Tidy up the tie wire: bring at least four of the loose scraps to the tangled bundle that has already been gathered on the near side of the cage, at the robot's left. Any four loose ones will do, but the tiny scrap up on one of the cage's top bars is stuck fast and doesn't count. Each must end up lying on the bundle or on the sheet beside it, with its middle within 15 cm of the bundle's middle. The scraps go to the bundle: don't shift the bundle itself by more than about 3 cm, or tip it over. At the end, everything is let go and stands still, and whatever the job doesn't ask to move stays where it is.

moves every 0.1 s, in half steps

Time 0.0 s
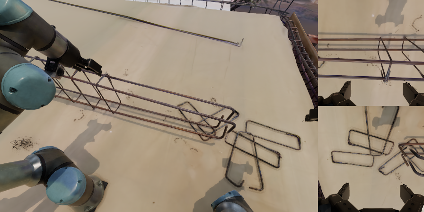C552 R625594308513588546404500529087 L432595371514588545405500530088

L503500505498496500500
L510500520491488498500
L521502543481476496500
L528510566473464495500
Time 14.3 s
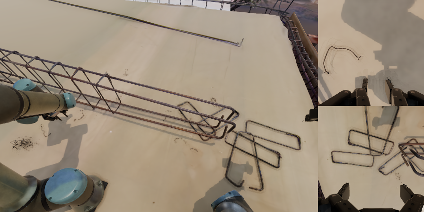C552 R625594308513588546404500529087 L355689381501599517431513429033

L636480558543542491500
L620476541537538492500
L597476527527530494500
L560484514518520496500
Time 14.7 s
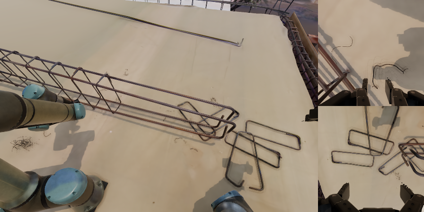C552 R625594308513588546404500529087 L375685388511592537418530451033

L527494505508508498500
L506498501
hold
hold
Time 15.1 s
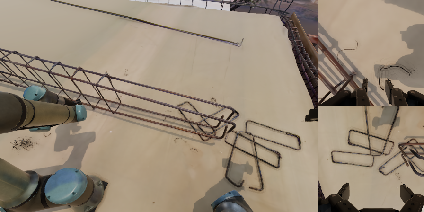C552 R625594308513588546404500529087 L377685388512591538417531453033

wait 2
L502512500500508502491
L504522499503516505491
L502532498503514505491
L502532498500506502500
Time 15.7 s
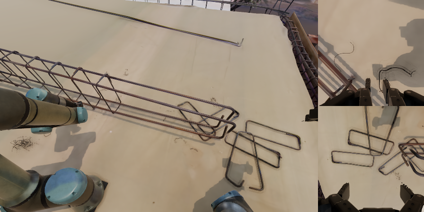C552 R625594308513588546404500529087 L378688388513591539414530459024

L500530498
L500524498
L500516498
L500510498
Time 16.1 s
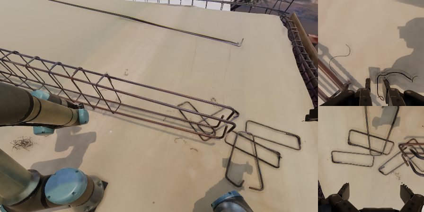C552 R625594308513588546404500529087 L378692388513591539414530459024

L500506498500500500477
L500504498500500500477
L500502498500500500478
L500502498500500500494
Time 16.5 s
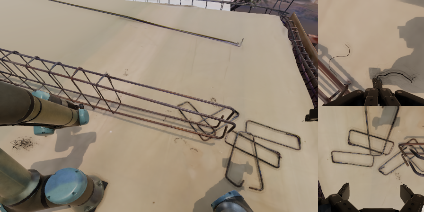C552 R625594308513588546404500529087 L378692388513591539413530460001

hold
hold
hold
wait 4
L500488500
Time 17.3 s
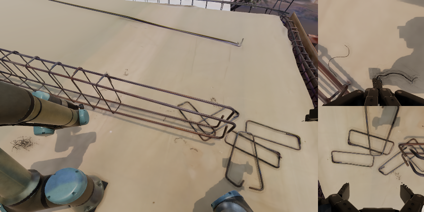C552 R625594308513588546404500529087 L378693388513591539414530459001

L500476500
L500466502
L499464504
L499464504
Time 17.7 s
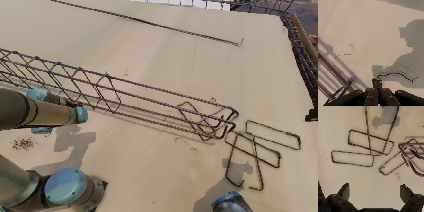C552 R625594308513588546404500529087 L378688387513591538414529459001

L498464502
L500476502
L500488502
L501496504
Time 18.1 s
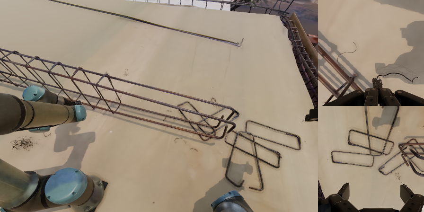C552 R625594308513588546404500529087 L378684388513591539414530459001

L501496504
L501496504
L501496504
L500498502
L500498502
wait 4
L482500502500496500500
L437500501500486500500
L371500496498474500500
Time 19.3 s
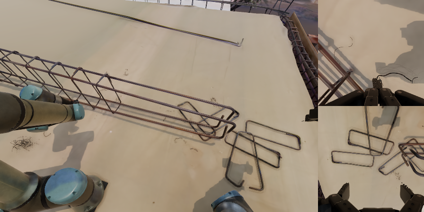C552 R625594308513588546404500529087 L371684388511591540416530455001

L311504483498464500500
L268506461500458500500
L248510433500454500500
L251510407500454500500
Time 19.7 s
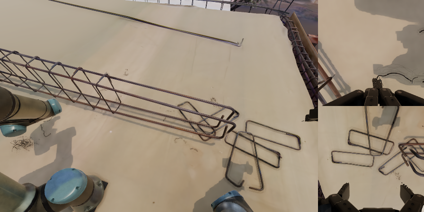C552 R625594308513588546404500529087 L329684380500591541431529434001

L279512394500456500500
L324512399500466500500
L389508426500478498500
L452504465500490498500
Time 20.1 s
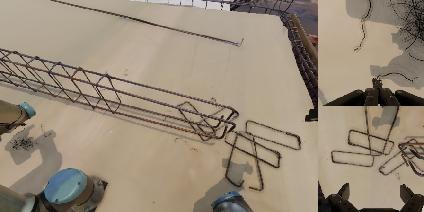C552 R625594308513588546404500529087 L300685364492591540445529422001

L490504490
L500504498
L502504498
L502504498
L502504498
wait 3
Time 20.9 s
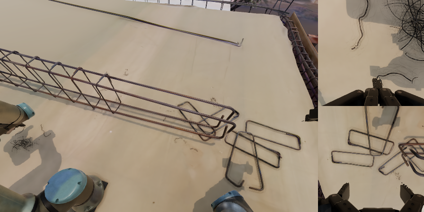C552 R625594308513588546404500529087 L299686364492591540446530421001

hold
L500510500
L500518500
L500524500
L500522500
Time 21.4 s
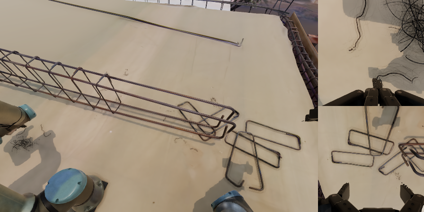C552 R625594308513588546404500529087 L299689364492591540446530421001

L500516500
L500512500
L500508500
L500506500500500500532
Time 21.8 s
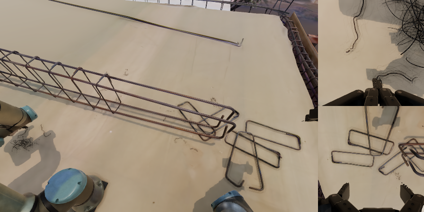C552 R625594308513588546404500529087 L299691364492591540446530421001

L500502500500500500532
L500502500500500500531
L500502500500500500517
L500488500
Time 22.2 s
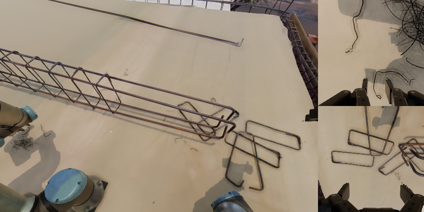C552 R625594308513588546404500529087 L299691363492591540446530421033

L500476500
L500464500
L498464502
L498470502
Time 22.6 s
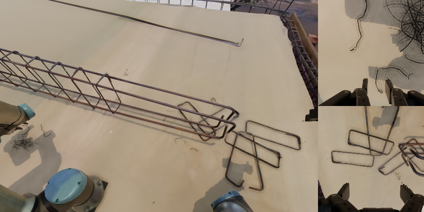C552 R625594308513588546404500529087 L299686363492591540446530421033

L498484502
L498492502
L498496502
L498496502
L498496502
L498496502
hold
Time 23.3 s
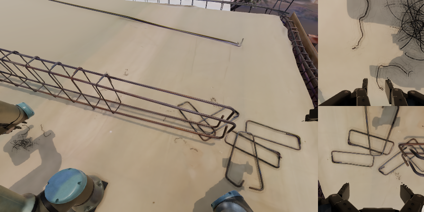C552 R625594308513588546404500529087 L299685363492591540446530421033

hold
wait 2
L507498505500502500500
L530496518497504496500
L564494536494508493500
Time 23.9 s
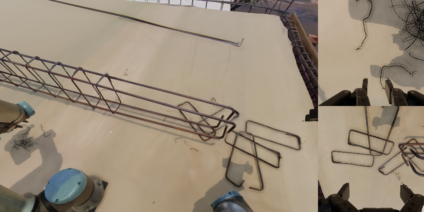C552 R625594308513588546404500529087 L302684366493592539445530422033

L604492552494510489500
L639488562491514487500
L670484564489516486500
L695484557485520485500
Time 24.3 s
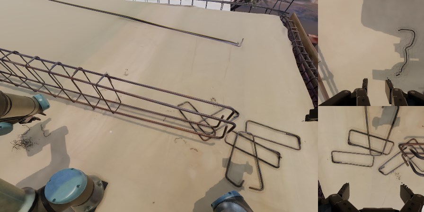C552 R625594308513588546404500529087 L328682377504594534440530425033

L717484542482520483500
L731486521478522484500
L740486496475524487500
L739488470474526491500
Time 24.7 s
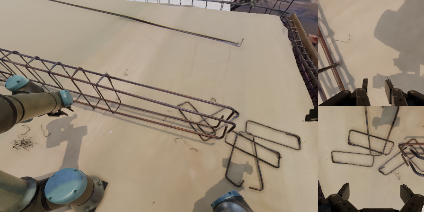C552 R625594308513588546404500529087 L371679380517597519433525431033

L731490443472526493500
L714494418471526498500
L693498396470526502500
L668502380471526506500
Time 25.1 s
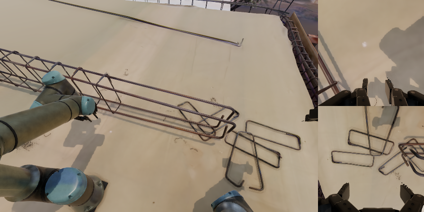C552 R625594308513588546404500529087 L410677365519598497422514439033

L639504370471526510500
L610508368474526511500
L582510369478524515500
L559512376481522516500
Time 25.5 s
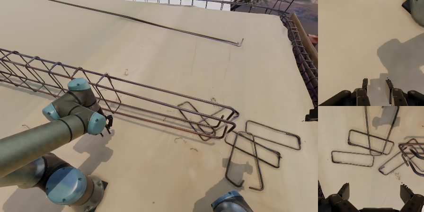C552 R625594308513588546404500529087 L429678341510597480413499452033

L539510388485520517500
L521512402487518517500
L508512419491516514500
L501512436492512512500
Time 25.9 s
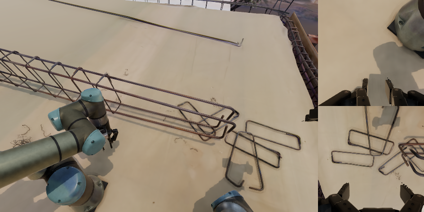C552 R625594308513588546404500529087 L434680324498596472408487462033

L499508455496510509500
L498506472497506507500
L498504488
L497502496
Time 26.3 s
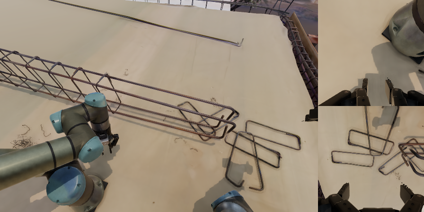C552 R625594308513588546404500529087 L434681319493595470408483466033

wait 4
L508500509502500502500
L535496532507502505500
L581492565518504509500
L630490590527506513500
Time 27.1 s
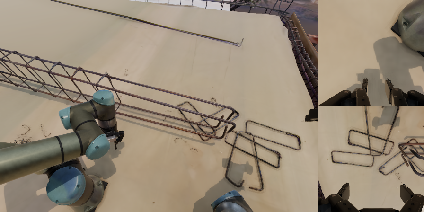C552 R625594308513588546404500529087 L442680327489597477408482466033

L677496601535506511500
L717504593538506509500
L747516573542506504500
L763526541542506498500
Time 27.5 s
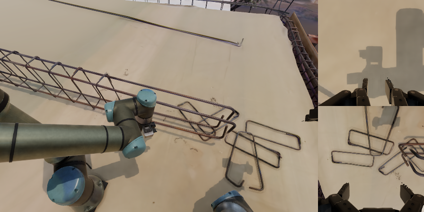C552 R625594308513588546404500529087 L482681342484599502407486465033

L757536511539504492500
L728540487534504489500
L678538474525502491500
L613526475515502493500
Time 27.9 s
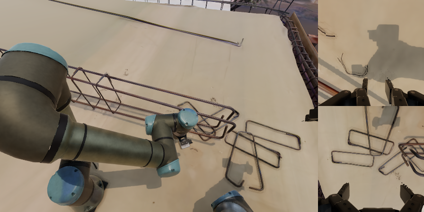C552 R625594308513588546404500529087 L521688341490597522406498466033

L550512486505500497500
L513504495
hold
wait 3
L500512500498512498500
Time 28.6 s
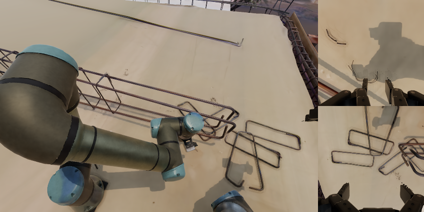C552 R625594308513588546404500529087 L525689340491597524406500467033

L498524502496522499500
L495524503496522499500
L495522503496520499500
L495524503494522499500
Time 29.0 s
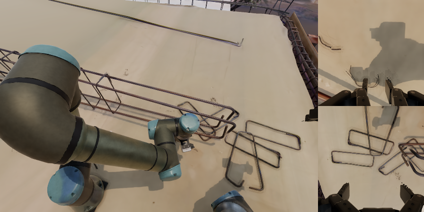C552 R625594308513588546404500529087 L525693340496597522402500480033

L494524501494520499500
L494520501496510501500
L496516501
L496514501
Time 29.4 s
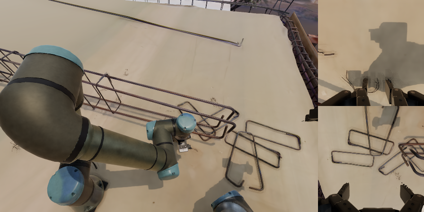C552 R625594308513588546404500529087 L525696340497598520401500486033

L498510500
L496506501
L498506500
L498504500500500500468
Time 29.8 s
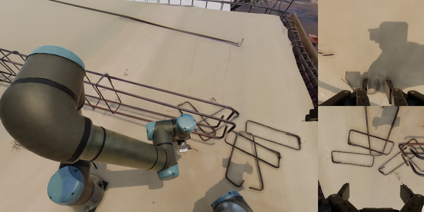C552 R625594308513588546404500529087 L525697340497598520401500486032

L498502498500500500468
L496502499500500500469
L496502499500500500486
L498502500500500500495
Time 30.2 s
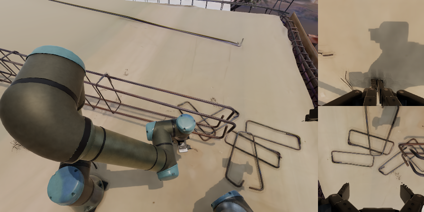C552 R625594308513588546404500529087 L525697340498598521401501486006

L498502500500500502495
L498502500500500502495
hold
hold
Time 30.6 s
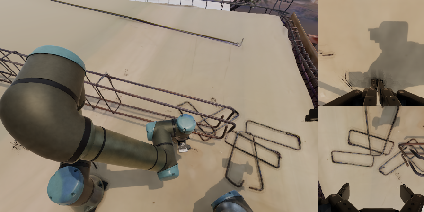C552 R625594308513588546404500529087 L525697340497598521401500486006

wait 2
L498490498
L498478500
L500466500
L502464502
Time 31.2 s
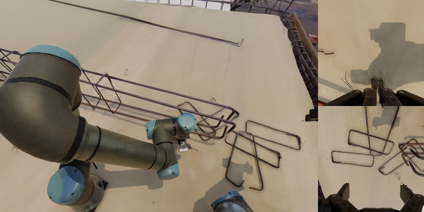C552 R625594308513588546404500529087 L524694340497598521401499486006

L502464500
L502466502
L502478502
L502490502
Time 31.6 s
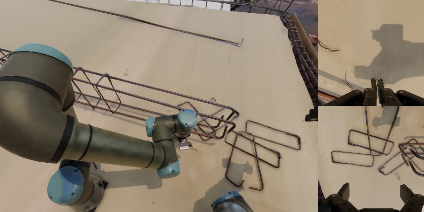C552 R625594308513588546404500529087 L524689340497598521401499486006

hold
hold
L483492506498494500495
L430480518496480501495
L358468527490462502495
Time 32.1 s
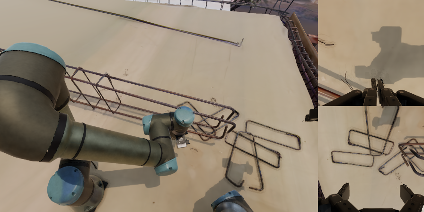C552 R625594308513588546404500529087 L517687342495598519402499479005

L297464527486446503495
L266468513484434503495
L258478494485430505495
L279488475487434505495
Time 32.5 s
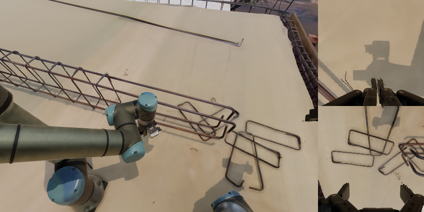C552 R625594308513588546404500529087 L475681344488599506419493442005

L322498467489448504495
L388502470492466502495
L450504484496484501495
L487502495
